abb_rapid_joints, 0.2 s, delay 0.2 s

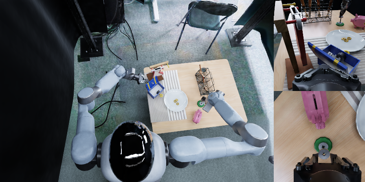R joints 1 7 -71 86 -47 24 -32, 362 -579 68, 19 -14 -97, 61 79 1, 31. L joints 0 -79 60 -40 -43 -7 52, 537 -143 89, -7 -82 -57, -100 9 0, 0. Camera 33 -9 1393, 31 -2 -95, -2 -100 1
T_ROB_R: MoveAbsJ [0.6,7.2,-70.7,86.3,-47.1,23.7,-31.7], vmax, fine, tool0;
T_ROB_R: g_MoveTo 31.3;
T_ROB_L: MoveAbsJ [0.3,-79.0,60.3,-40.0,-43.1,-7.3,52.0], vmax, fine, tool0;
T_ROB_L: g_MoveTo 0.0;

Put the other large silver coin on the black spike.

T_ROB_R: MoveAbsJ [-0.2,8.3,-71.3,85.1,-47.4,22.7,-30.7], vmax, fine, tool0;
T_ROB_R: g_MoveTo 18.3;
